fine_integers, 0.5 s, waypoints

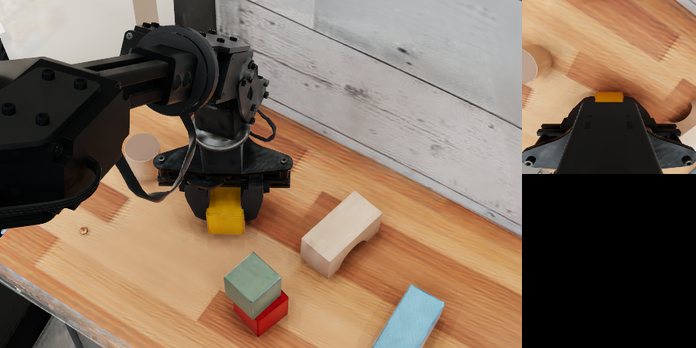R 313 52 23, 0 -1 -100, 49 -87 1, 29. Camera 16 -159 609, 47 28 -83, 52 -86 0
31267,5210,2313,30268,7988,20,2858

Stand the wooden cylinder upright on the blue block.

31659,5220,2282,30454,7745,154,4554
